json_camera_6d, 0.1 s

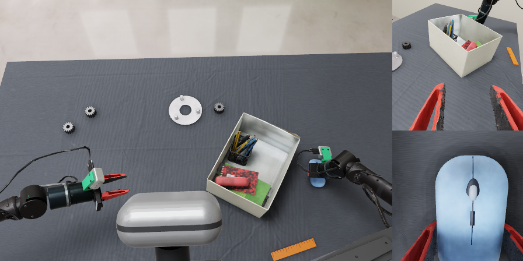R 456 168 1238, 1 26 97, 100 4 -3, 56. L -213 156 947, 89 -12 43, 35 80 -49, 39. Camera 1208, 0 -43 -90
{"right": {"position": [0.456, 0.168, 1.238], "rotation": [0.046, -0.965, 0.258, 0.999, 0.041, -0.026], "gripper": 0.056}, "left": {"position": [-0.213, 0.156, 0.947], "rotation": [0.285, -0.591, -0.755, 0.346, 0.798, -0.494], "gripper": 0.039}}

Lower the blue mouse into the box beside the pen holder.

{"right": {"position": [0.453, 0.148, 1.196], "rotation": [0.047, -0.964, 0.260, 0.999, 0.042, -0.024], "gripper": 0.015}, "left": {"position": [-0.213, 0.156, 0.948], "rotation": [0.285, -0.591, -0.755, 0.344, 0.798, -0.495], "gripper": 0.040}}
